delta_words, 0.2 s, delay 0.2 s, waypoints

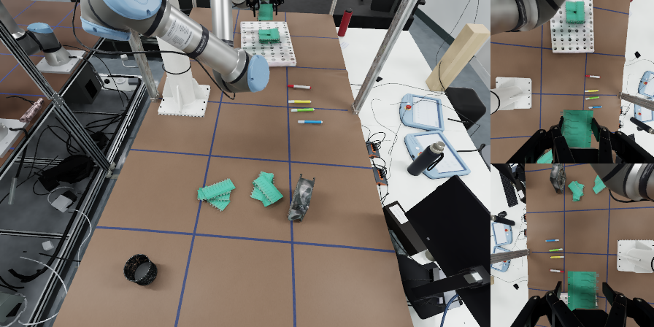R 92 500 1110, 13 99 4, -99 12 8, 87. L 98 502 1195, 12 99 -8, 99 -13 -6, 60. Camera 1004, 1 82 58, 100 -1 0

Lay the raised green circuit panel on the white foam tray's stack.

R right 0 cw 1 open 1 L right 22 down 27 away 14 tipaway 0 close 34
